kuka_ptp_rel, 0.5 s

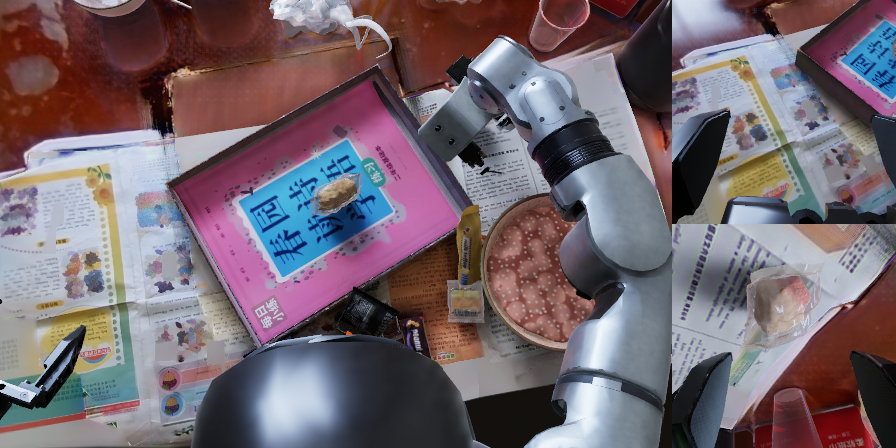R joints -82 -40 65 49 -32 -18 64, 397 -190 60, 28 -15 -95, 76 64 12, 65. L joints 15 39 75 -50 -15 79 -86, 154 278 179, 75 -33 -58, -36 -93 7, 82. Camera 111 7 713, 21 -1 -98, -6 -100 0

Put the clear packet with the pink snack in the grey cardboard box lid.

R: PTP_REL {A1 1.99, A2 5.90, A3 1.33, A4 8.64, A5 -1.19, A6 1.92, A7 -5.16}
R: GRIP(66.2)
